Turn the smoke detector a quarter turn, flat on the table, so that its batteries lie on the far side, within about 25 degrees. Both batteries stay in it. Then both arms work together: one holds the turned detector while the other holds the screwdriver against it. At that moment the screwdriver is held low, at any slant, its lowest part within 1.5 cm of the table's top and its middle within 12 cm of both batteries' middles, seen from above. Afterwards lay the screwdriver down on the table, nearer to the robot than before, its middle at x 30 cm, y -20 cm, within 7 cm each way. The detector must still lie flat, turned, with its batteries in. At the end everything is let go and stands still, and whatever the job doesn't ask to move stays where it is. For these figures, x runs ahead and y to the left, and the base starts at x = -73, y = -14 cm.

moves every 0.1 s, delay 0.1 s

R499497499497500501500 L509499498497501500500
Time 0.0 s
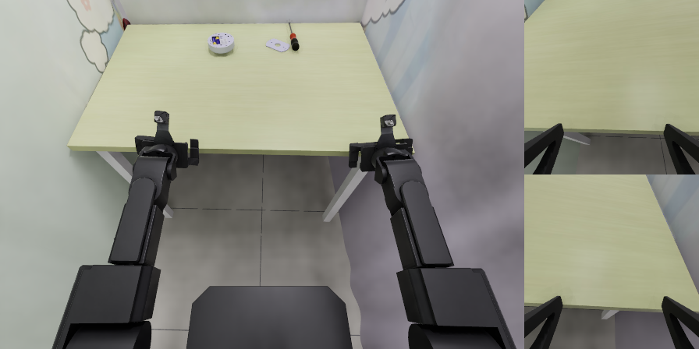C560 R578628348509553584599484499099e583604230 L442626349491552585599514502099e436605232

R501493498493499502500 L520498495494503500500
R500488500494499503500 L533493495493505499500
R501481505497499502500 L545489494492506499500
R502481506499499502500 L544488497494506498500
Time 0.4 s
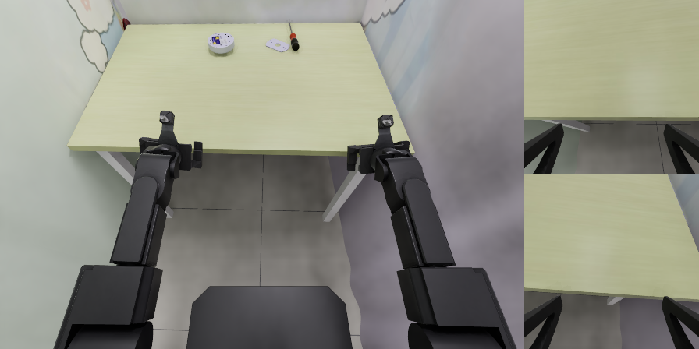C560 R575630345506563577599489502099e583604231 L447628346492562578599514499099e437605232

R505482505499500501500 L544486499494506498500
R506485503497500501500 L541488497492505499500
R506484504497499501500 L546487497493506498500
R507482505498500500500 L547487496492507498500
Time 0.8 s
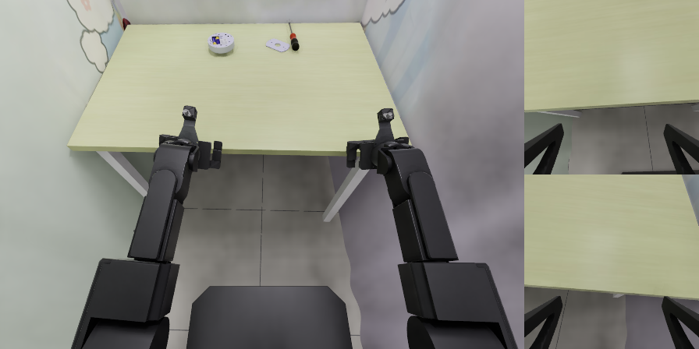C560 R573627345501570572600494505099e583604233 L463626343498574567599510491099e444606236

R508483504497500500500 L545487495491506499500
R506484504497500501500 L543486497493506499500
R507484504498500501500 L546486497493506498500
R507484504498500501500 L544488495492506498500e514497519
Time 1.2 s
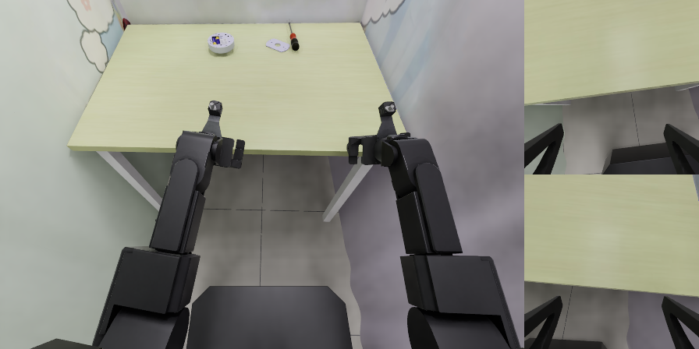C560 R573625345499575567600496506099e584603236 L475624340503583556598507484099e449606240

R507485503498500501500 L542488496493506498500e511496520
R507486505 L529492499496505499500
R508487505500500499500 L525494499496503499500
R507488503499500500500 L525497496494503499500
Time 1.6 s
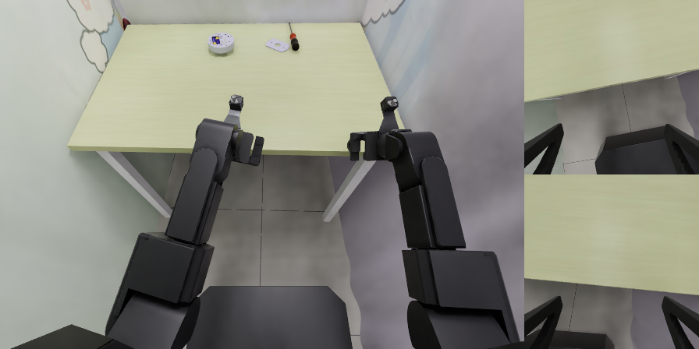C560 R573624344496578562600499507099e584603238 L486621337506589546598504479099e453604247

R508487504500500500500 L527496498496504499500e504496514
R508488504 L523496499497504499500e499495514
R508489504500500499500 L516497499498504501500
R507489504 L507500499498502501500
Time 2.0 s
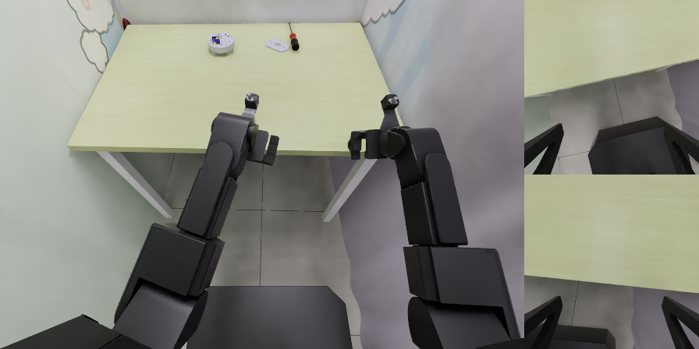C560 R573623344495580560600501507099e585603239 L494620336510591541597501476099e456603250

R508488505 L508500498497502501500
R508490504501501499500 L511499499497502501500e494495512
R507490503 L513497501e493495514
R507489504501500500500 L508498501500504502500
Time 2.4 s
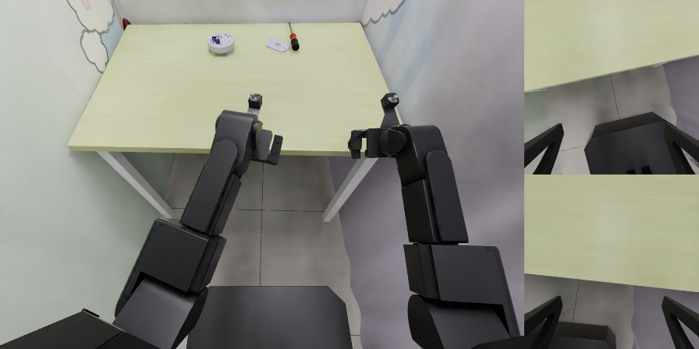C560 R572622344495581559600501508099e585602240 L497620335511592538597499476099e455603252

R507490504 L500502500
R509490504 L499503500
R509491504 L499502500
R508492504
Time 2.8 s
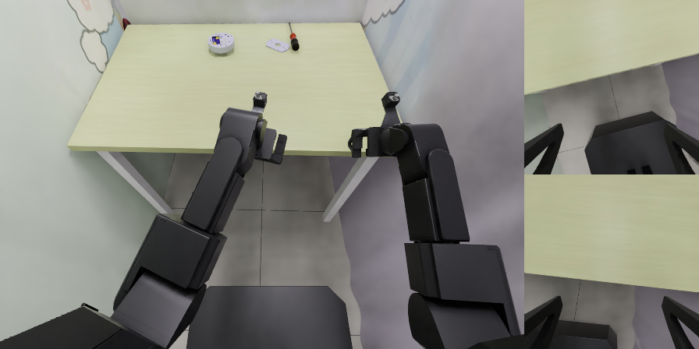C560 R573622344494581558600502508099e585602240 L499619335511592537597499474099e455602254

R506493503
R503496501
R501498500
hold
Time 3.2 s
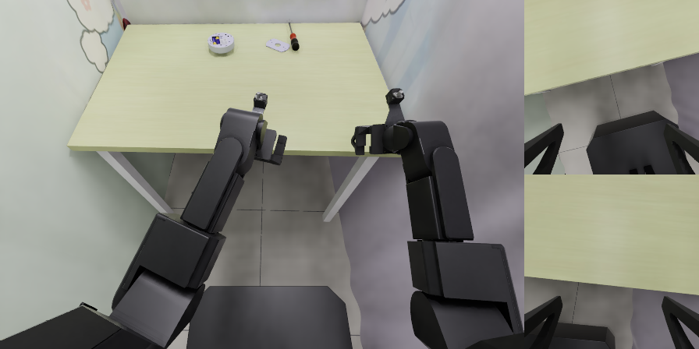C560 R574620345494580560600501508099e586602241 L499620335510592537596500473099e454602254

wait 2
B505501501
B510503501
B514504501
B518506500
B519506500
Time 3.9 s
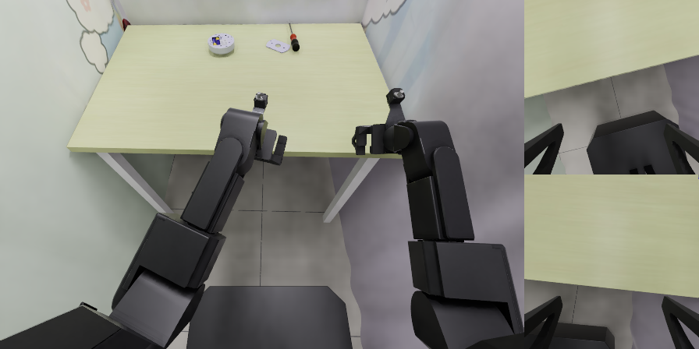C560 R574620345495580560600501508099e586602240 L499620335510592537596500473099e454602254

B520507500
B520507500
B519507500
B519507500
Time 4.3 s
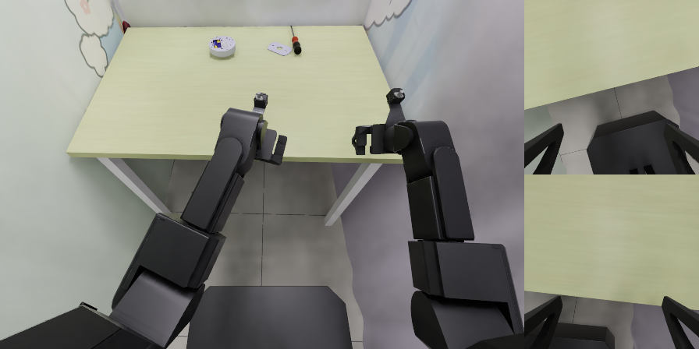C560 R574620345495580560600501508099e586602240 L499620335510592537596500473099e454602254

B519506500
B519506500
B519506500
B520506500
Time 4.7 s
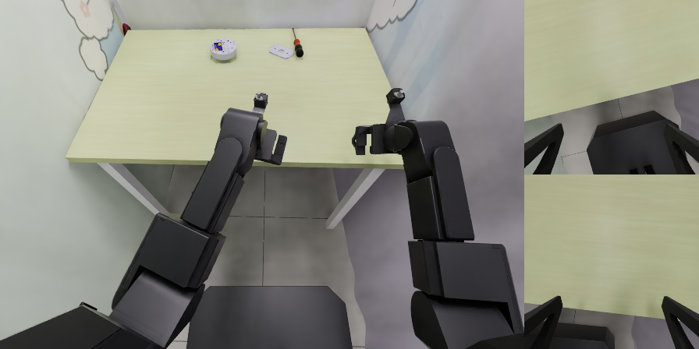C560 R574620345495580560600501508099e586602240 L499620335510592537596500473099e454602254

B519507500
B520507500
B519507500
B519507500
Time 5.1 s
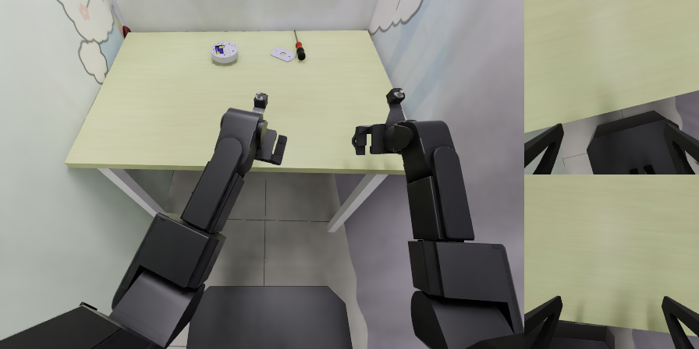C560 R574620345495580560600501508099e586602240 L499620335510592537596500473099e454602254

B519506500
B519506500
B520506500
B520507500
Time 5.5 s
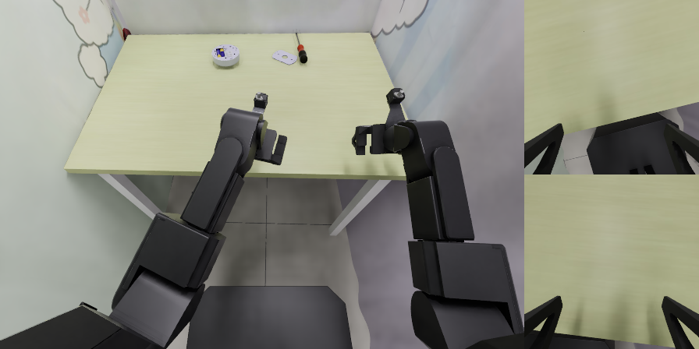C560 R574620345495580560600501508099e586602240 L499620335510592537596500473099e454602254

B520507500
B519507500
B519507500
B519506500
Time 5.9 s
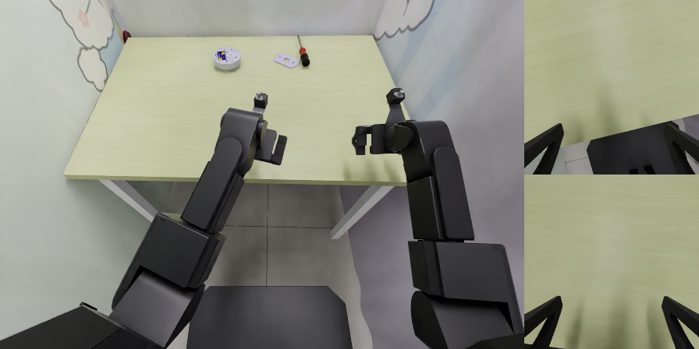C560 R574620345495580560600501508099e586602240 L499620335510592537596500473099e454602254

B519506500
B519506500
B519507500
B519507500
